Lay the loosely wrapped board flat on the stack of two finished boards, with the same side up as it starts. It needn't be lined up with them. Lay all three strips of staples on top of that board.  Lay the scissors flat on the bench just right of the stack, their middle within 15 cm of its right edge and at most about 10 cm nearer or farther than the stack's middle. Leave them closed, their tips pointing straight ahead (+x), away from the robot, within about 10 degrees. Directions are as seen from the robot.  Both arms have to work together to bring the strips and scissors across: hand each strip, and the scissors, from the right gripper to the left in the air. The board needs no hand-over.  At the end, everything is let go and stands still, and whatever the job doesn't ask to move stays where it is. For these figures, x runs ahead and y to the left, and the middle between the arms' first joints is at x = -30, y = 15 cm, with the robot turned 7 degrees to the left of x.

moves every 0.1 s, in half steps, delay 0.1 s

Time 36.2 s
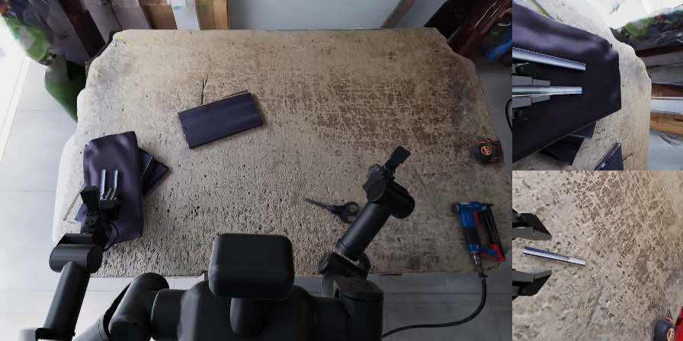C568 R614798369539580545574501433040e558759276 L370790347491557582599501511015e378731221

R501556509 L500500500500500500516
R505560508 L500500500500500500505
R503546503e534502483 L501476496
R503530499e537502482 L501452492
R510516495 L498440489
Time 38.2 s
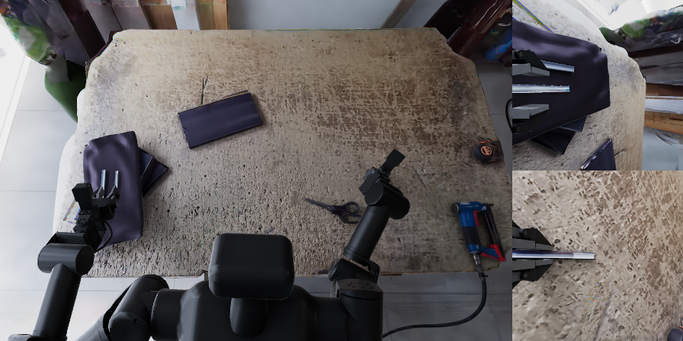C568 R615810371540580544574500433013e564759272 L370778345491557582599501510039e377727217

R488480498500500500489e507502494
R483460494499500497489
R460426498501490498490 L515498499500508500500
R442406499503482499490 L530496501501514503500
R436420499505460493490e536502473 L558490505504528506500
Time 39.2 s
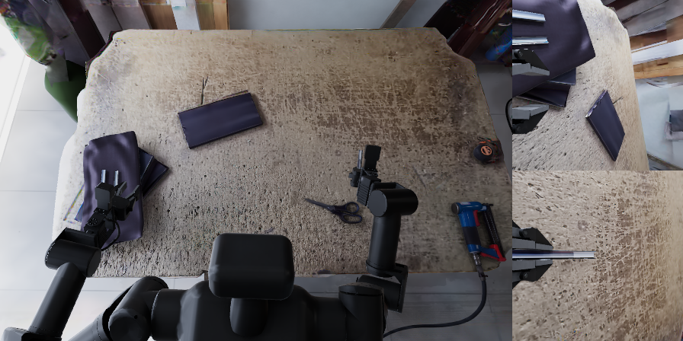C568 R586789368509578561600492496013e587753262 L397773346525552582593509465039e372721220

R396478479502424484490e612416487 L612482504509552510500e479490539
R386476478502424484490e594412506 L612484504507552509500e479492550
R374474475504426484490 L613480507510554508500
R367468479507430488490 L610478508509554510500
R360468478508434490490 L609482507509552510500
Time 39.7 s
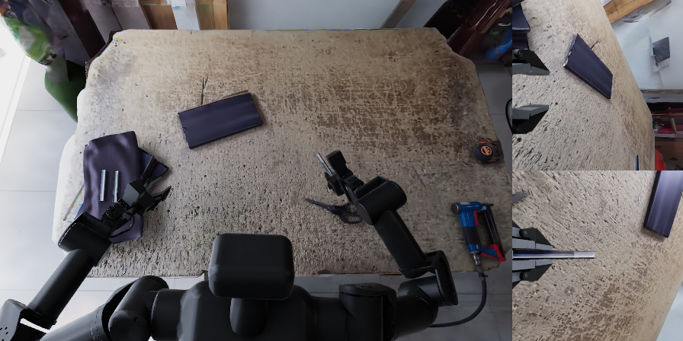C568 R555784362476578558579480559013e606737263 L425769347557550565566520428039e366715235

R362464481507438492490 L610478508509554510500
R360464480508442495490 L609480506508554512500
R361462483510446495490 L587482508509546510500e497484591
R413476488505468498490 L554490506506532511500e515556527
R412474490507468498490 L583472517509534504500e536614524
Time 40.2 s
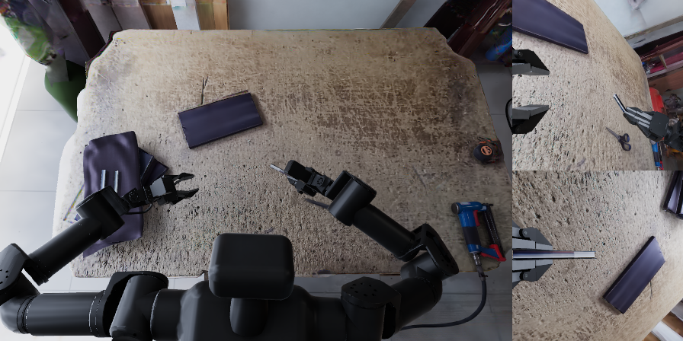C568 R523777357455576546543473586013e604731277 L448768346574554540530527408039e364710258

R384470483508456497490e461498558 L608460520514546503500
R360464478508448497490e447498572 L606468526513538501500
R364466480508448497490 L593484525511528500500
R398474487508462497490 L578502519507516498500
R430480492505474498490 L566514517503506499500
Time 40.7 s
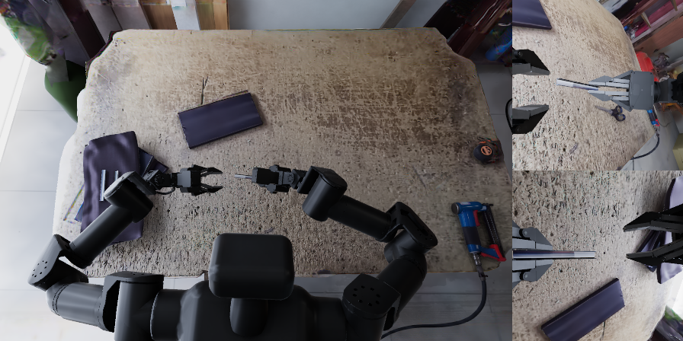C568 R494770352443576530505467594013e595730290 L470766350581554521501534406039e375731268

R465488497502488501490 L550520510
R489494502 L538516506
L519508505
L507502503
hold
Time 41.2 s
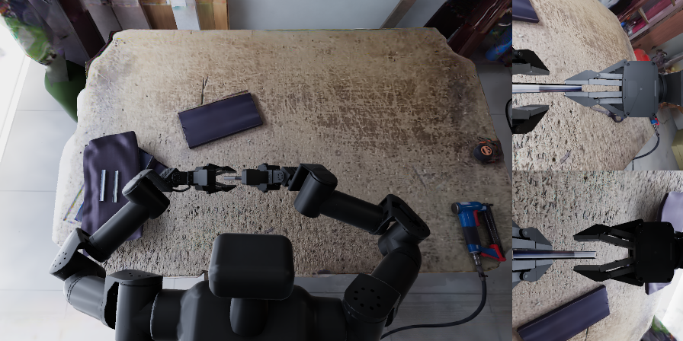C568 R490769352441576527500466594013e592728294 L478769352581554520500534406039e381737272

hold
hold
hold
hold
L500498500501500498461
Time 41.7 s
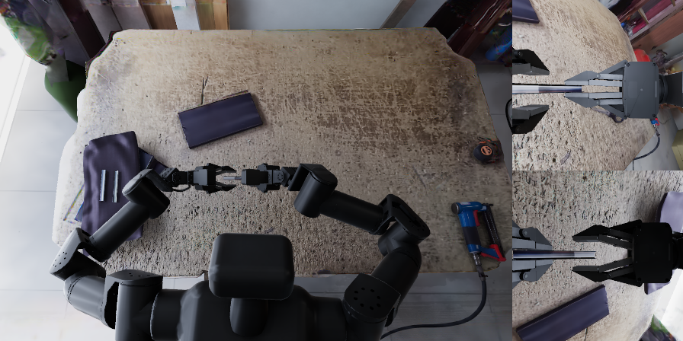C568 R490769352441576527500466594013e592728294 L478769352581554520500534406039e381737272

L500498500501500498461
L500500500500500500474
L501500498500500500489
L501500498500500500489
L501500498500500500489
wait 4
R500500500501500498540
R500500500500500500540
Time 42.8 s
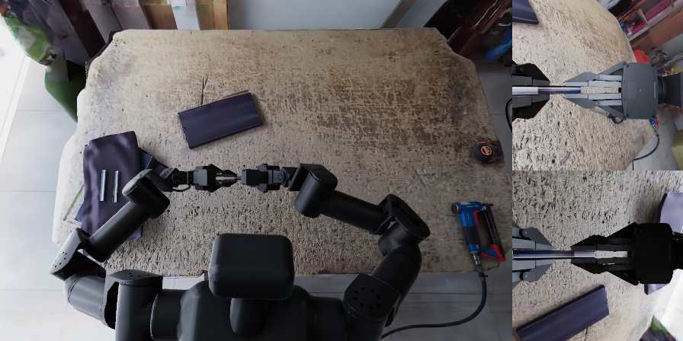C568 R490769352441576528500466594020e592728294 L478769352582554520501534406013e381738272

R498498499500498500540
R499500497500498500540
R501502498500500500540
R500502500500500500540
R500500500500500500527
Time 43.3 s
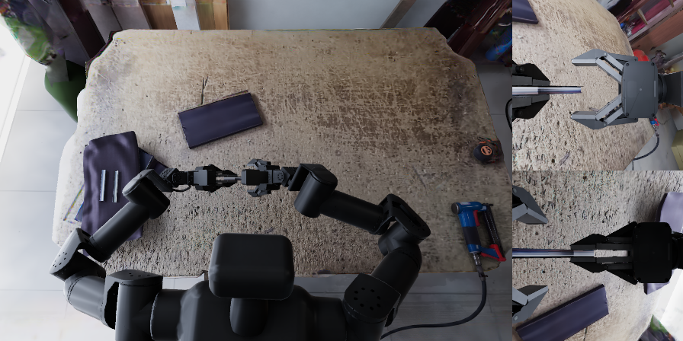C568 R490769352441576527500466594092e592728294 L478769352582554520501534406013e381738272

R500500500500500500514
hold
hold
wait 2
R517490496
R535478492
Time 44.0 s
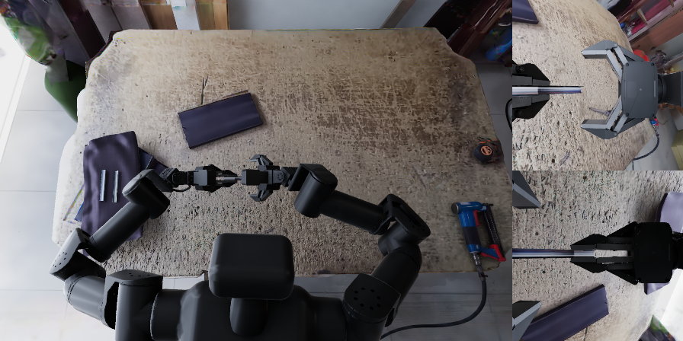C568 R491768352441576527499466594107e595727291 L478769352582554520501534406013e380737271

R572480487499502504500 L478500500
R597488482495504507500 L459500501
R617522479492508510500 L418506503496484499490
R623544476490510515500 L389510498495470496490
R630560475485512516500e563482391 L372518492491452495490
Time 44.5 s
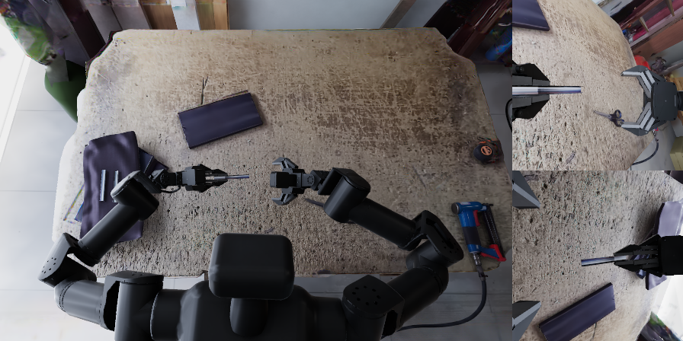C568 R514768347435571526505470595107e610722276 L464769353581552529512534407013e374729265

R632562476486512514500e548478403 L370524487486438492490
R629564472484510513500 L369534479484436492490
R629564472483510515500 L378536477486440492490e470422433
R579540485491508507500 L422534474486462497490e492476443
R579540483491508507500 L409532476486452492490
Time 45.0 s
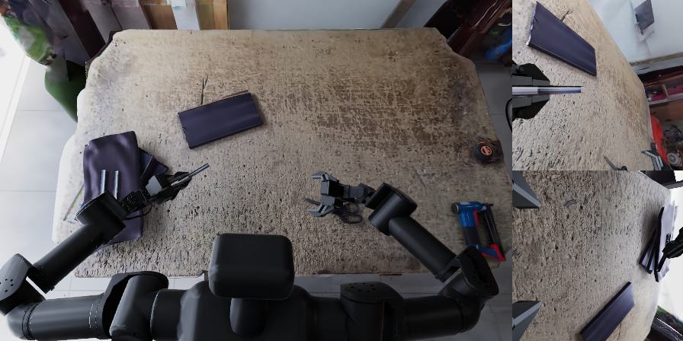C568 R542781341428566523515482597107e620716257 L435772352562549561558523422013e364713247

R600542480490508515500 L384524483487436489490
R633562476486512514500 L369524484486430486490
R628562474486510514500 L371520485488430487490
R621560476487510512500 L371516489490430488490
R613556479488510515500e479554492 L373514490490430488490e543550444
